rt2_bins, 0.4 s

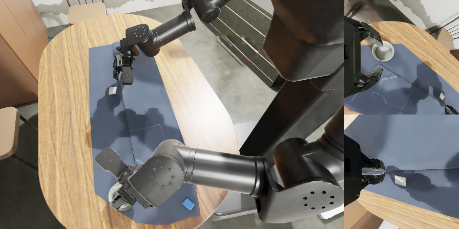R 533 -382 27, 32 -32 -89, 95 10 31, 9. L 507 200 67, 29 -28 -92, -74 -67 -3, 79. Camera 390 397 749, -10 -57 -82, -99 17 1

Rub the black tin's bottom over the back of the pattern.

0 128 128 128 128 128 128 255 132 139 125 124 126 143 0
